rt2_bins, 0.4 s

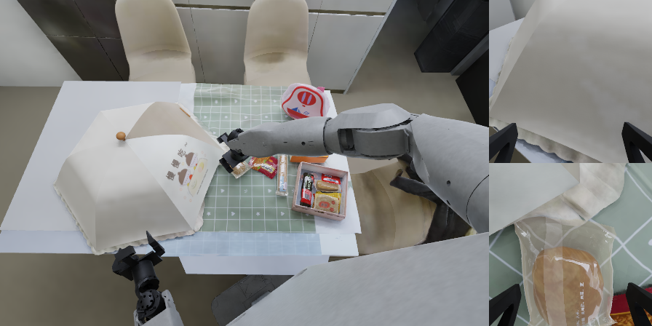R 576 -184 46, 14 3 -99, 17 -99 -1, 89. L 449 260 170, 94 2 -34, 2 -100 0, 89. Base. Head -32 64. Camera 181 19 964, 37 -23 -90, -53 -85 0

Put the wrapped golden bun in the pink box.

0 121 134 115 127 131 131 0 128 128 128 128 128 128 3 128 128 128 128 128
